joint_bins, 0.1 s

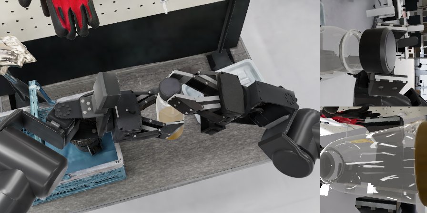R joints -42 -46 82 -90 109 52 -37, 422 -46 391, 20 86 47, -97 23 -2, 38. L joints -35 35 -50 -99 34 15 -49, 425 -44 289, -3 -96 -27, -100 3 -1, 54. Camera 149 59 921, 42 -12 -90, -27 -96 0

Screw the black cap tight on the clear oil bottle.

133 126 127 123 150 132 161 0 128 128 128 128 128 127 127 29
